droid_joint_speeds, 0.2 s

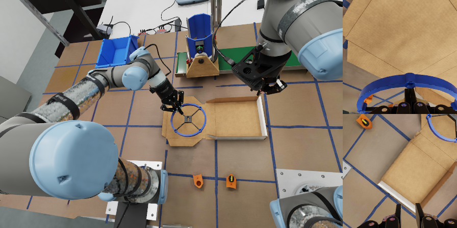R joints 108 -105 101 -85 -90 248, 317 -131 338, 0 0 -100, 75 66 0, 22. L joints -88 -92 -120 -84 68 -38, 336 153 135, -39 -40 -83, 72 -69 0, 3. Camera -2 2 859, 40 24 -89, 9 -97 -22

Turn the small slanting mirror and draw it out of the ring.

[0.00, 0.00, 0.00, 0.00, 0.00, 0.00, 0.75, 0.20, -0.55, 0.04, 0.39, 0.06, 0.20, 1.00]
